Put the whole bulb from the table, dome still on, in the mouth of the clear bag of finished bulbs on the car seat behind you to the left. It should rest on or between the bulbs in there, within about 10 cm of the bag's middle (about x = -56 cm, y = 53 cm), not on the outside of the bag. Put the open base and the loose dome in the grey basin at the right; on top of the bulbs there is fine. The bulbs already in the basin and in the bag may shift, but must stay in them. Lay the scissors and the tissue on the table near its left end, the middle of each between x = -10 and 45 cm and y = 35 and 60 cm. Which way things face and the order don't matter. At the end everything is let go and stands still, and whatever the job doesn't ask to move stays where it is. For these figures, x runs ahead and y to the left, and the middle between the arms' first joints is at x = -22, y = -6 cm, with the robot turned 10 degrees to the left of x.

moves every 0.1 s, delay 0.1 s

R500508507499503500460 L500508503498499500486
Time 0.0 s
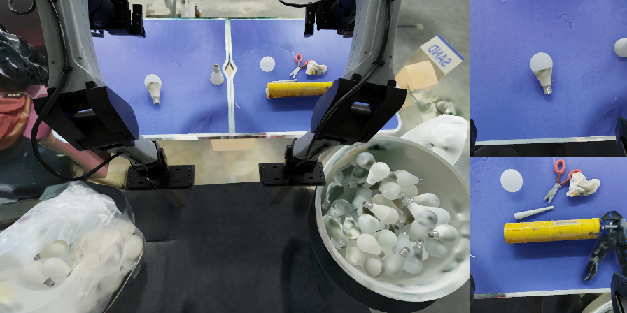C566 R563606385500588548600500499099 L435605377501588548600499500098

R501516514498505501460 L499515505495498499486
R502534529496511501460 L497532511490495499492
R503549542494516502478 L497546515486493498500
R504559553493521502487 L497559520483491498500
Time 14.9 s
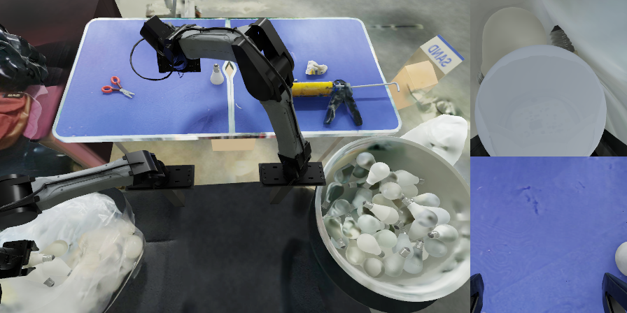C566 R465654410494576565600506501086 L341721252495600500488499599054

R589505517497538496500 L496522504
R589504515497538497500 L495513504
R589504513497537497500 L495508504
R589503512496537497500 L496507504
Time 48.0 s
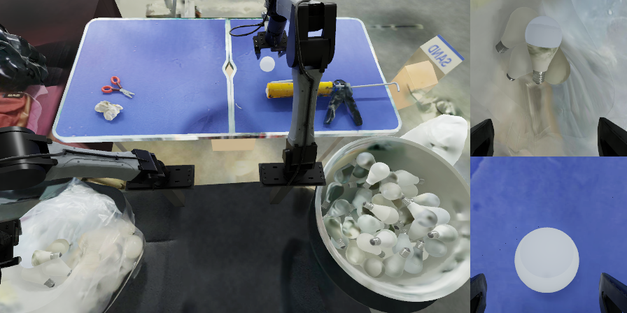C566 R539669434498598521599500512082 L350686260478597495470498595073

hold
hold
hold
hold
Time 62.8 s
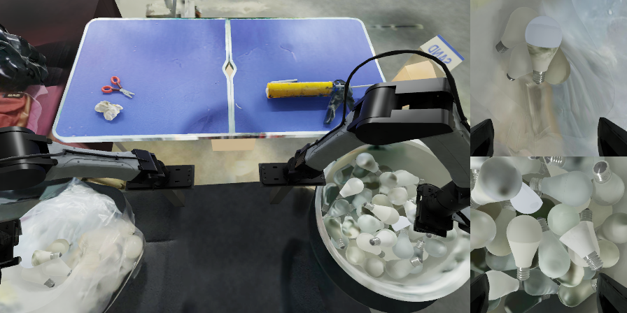C566 R636667276522597490460500408078 L350687260478597495470498595073

hold
hold
hold
hold
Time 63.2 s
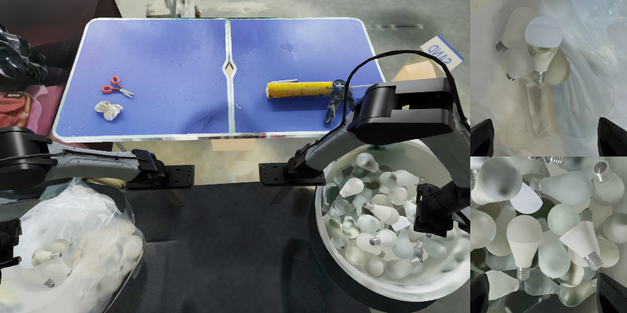C566 R636667276522597490460500408078 L350687260478597495470498595073

hold
hold
hold
hold
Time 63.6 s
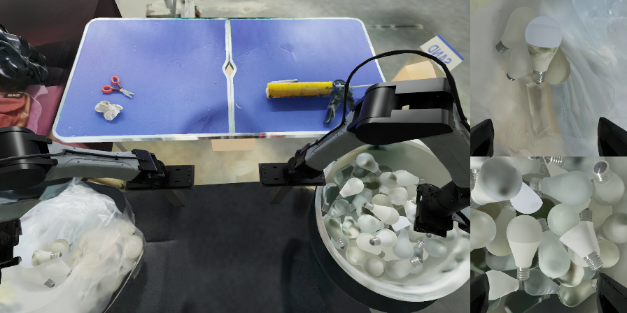C566 R636667276522597490460500408078 L350687260478597495470498595073

done
